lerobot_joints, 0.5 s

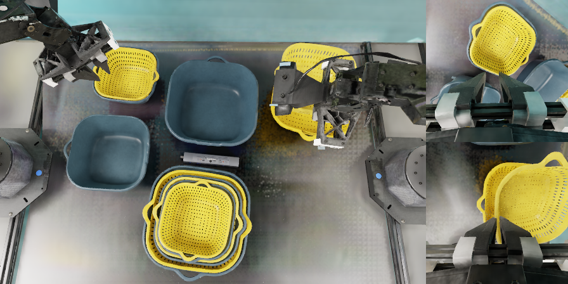R joints -13 -14 33 -13 70 -3, 112 -214 166, 21 -2 -98, 97 -11 21, 2. L joints 42 -17 39 -1 53 -75, 198 243 148, 15 -20 -97, 46 -86 24, 22. Camera -129 12 716, 29 -2 -96, 2 -100 3
{"right_j1.pos": -13.5, "right_j2.pos": -14.2, "right_j3.pos": 33.3, "right_j4.pos": -12.8, "right_j5.pos": 69.7, "right_j6.pos": -2.9, "right_grip.pos": 3, "left_j1.pos": 42.1, "left_j2.pos": -16.9, "left_j3.pos": 39.2, "left_j4.pos": -1.5, "left_j5.pos": 53.2, "left_j6.pos": -75.0, "left_grip.pos": 36}

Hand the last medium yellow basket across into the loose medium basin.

{"right_j1.pos": -9.2, "right_j2.pos": -8.0, "right_j3.pos": 24.7, "right_j4.pos": -12.6, "right_j5.pos": 70.5, "right_j6.pos": -12.7, "right_grip.pos": 0, "left_j1.pos": 36.3, "left_j2.pos": -11.2, "left_j3.pos": 27.2, "left_j4.pos": -3.0, "left_j5.pos": 60.0, "left_j6.pos": -57.8, "left_grip.pos": 37}
